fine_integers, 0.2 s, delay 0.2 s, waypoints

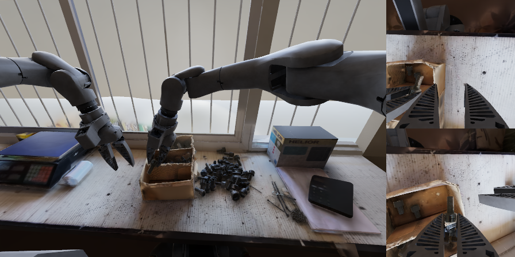R 275 182 139, 7 33 -94, 21 92 34, 28. L 245 296 154, 0 -24 -97, 0 97 -24, 62. Base. Camera -238 26 565, 88 -1 -47, -2 -100 -2
27450,18233,13934,3419,30402,5328,2833,24544,29624,15414,4,31165,-3850,6192,0,0,0

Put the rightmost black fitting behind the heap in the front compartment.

27450,18233,9934,3596,30356,5317,0,24581,29677,15429,-116,31210,-3732,6291,-47,0,-1
